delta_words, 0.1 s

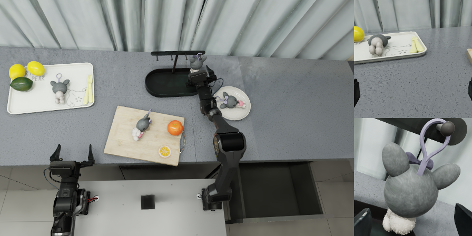R 208 874 686, -11 16 98, 92 -35 16, 73. L -300 913 293, -8 11 99, 100 7 7, 106. Camera 984, 10 89 44, 99 -12 0

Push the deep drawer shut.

R right 11 up 12 near 53 tipnear 3 cw 1 tipright 2 open 1
